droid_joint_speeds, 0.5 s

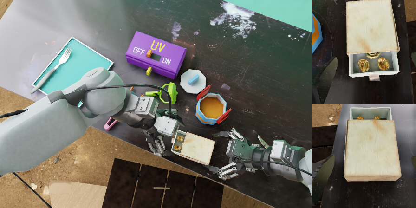R joints -11 45 -26 79 24 -18 -67, 517 -76 49, 4 71 -71, 100 -5 0, 88. L joints -2 -53 43 -78 -26 23 63, 522 12 50, -3 -61 -79, -100 5 0, 82. Camera 368 34 863, 28 8 -96, 28 -96 0

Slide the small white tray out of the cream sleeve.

[-0.03, 0.01, -0.01, -0.03, -0.01, 0.04, 0.03, 0.13, 0.02, -0.02, 0.02, 0.03, 0.03, -0.01, -0.02, 0.17]
